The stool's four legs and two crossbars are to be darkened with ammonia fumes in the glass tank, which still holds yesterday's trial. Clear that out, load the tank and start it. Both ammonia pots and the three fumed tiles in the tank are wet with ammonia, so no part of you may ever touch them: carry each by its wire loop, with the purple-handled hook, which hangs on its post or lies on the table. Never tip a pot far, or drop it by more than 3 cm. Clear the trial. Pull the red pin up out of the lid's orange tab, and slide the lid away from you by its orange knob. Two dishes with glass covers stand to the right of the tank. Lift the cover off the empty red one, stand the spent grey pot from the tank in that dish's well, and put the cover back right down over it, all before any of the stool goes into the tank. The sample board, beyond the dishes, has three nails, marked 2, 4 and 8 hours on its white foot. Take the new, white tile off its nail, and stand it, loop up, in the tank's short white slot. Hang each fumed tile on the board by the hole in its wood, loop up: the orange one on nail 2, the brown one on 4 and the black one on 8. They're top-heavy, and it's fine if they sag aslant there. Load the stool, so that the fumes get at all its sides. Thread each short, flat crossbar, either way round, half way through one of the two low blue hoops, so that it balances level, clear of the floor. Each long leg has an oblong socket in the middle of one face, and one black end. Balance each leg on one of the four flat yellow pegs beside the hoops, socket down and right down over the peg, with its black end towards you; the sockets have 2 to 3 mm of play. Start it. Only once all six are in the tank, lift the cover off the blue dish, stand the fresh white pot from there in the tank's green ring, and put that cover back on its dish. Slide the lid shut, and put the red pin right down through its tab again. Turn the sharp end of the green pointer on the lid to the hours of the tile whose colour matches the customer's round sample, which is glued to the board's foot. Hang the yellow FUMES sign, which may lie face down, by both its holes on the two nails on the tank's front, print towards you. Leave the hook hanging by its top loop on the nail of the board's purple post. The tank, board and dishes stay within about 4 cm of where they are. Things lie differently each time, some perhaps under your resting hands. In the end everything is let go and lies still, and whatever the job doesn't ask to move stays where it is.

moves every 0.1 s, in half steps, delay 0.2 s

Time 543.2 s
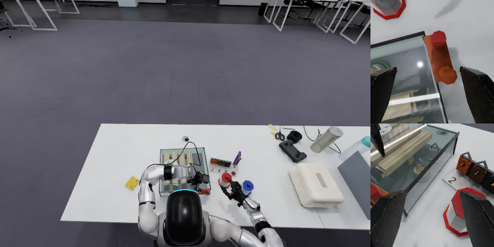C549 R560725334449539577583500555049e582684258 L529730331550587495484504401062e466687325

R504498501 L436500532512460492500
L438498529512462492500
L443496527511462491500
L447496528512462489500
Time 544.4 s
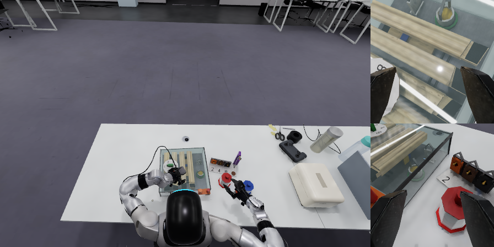C549 R563724335449539577584500555049e582684258 L502730347547574549556518419062e441698314

L476498519507458485500
L477498520506458487500
L477498520506458487500
L477500517506458487500
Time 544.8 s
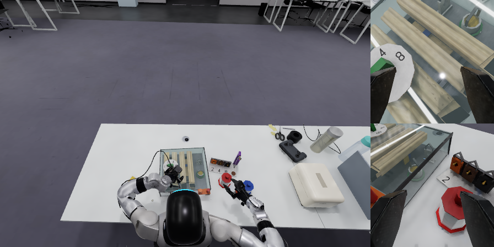C549 R563724335449539577584500555049e582684258 L497730351538568563576516437062e439701312

L479502516503458487500
L479502516503458487500
L477504515505456488500
L474504515505456488500
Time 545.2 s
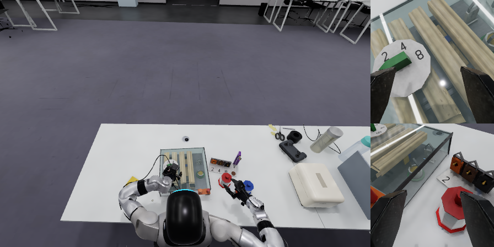C549 R563724335449539577584500555049e582684258 L493729355525563574591512460062e439706311

L476502516506460490500
L477502515505466491500
L478502513505470494500e507504504
L485502508503480497500e502496504
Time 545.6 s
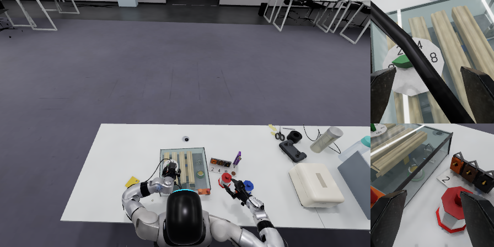C549 R563724335449539577584500555049e582684258 L489729357510560580598505483062e442710311

L489504507503484497500
L486504507503482497500
L485502508504478495500
L488504505503484497500
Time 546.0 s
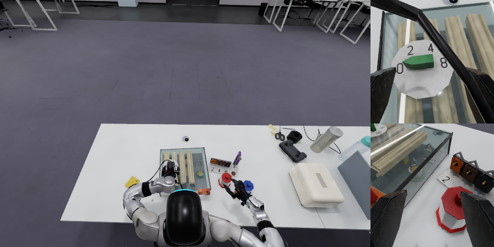C549 R563724335449539577584500555049e582684258 L487729359502558581600502496062e443710312

L493504502501490498500
L497504500
hold
hold
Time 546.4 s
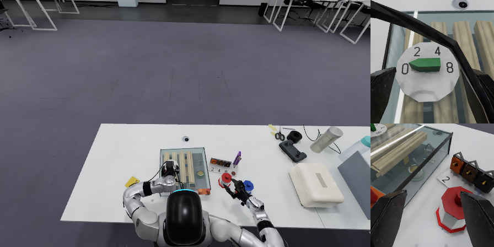C549 R563724335449539577584500555049e582684258 L485729360496557582600500505062e443709312

hold
hold
hold
hold
